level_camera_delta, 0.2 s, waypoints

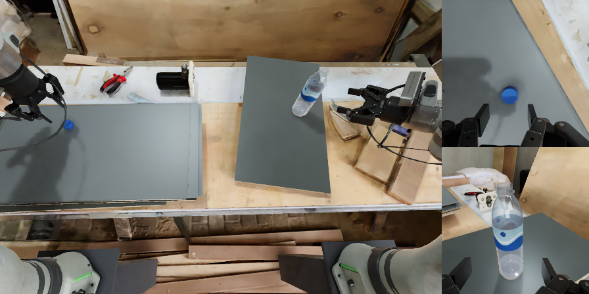R 408 535 432, -76 35 54, 59 1 81, 88. L -475 534 362, 0 100 1, 49 -1 87, 53. Camera 702, 3 90 43, 100 -3 0

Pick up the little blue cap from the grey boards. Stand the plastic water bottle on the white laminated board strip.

R498505501502499500500 L500507501498498500501
